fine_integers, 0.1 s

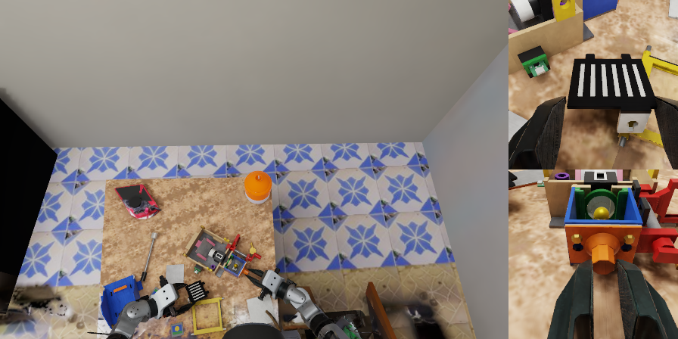R 261 5 26, 49 83 -25, 86 -50 1, 13. L 202 185 55, 34 -75 -56, -89 -45 7, 54. Camera 73 13 1146, 44 -3 -90, -3 -100 2
26125,458,2596,-18145,-10481,-14136,1323,20155,18489,5517,20533,-12081,10274,5439

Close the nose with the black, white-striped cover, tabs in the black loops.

26138,463,2606,-18142,-10485,-14141,0,20197,11903,6671,19026,-11318,10705,1414
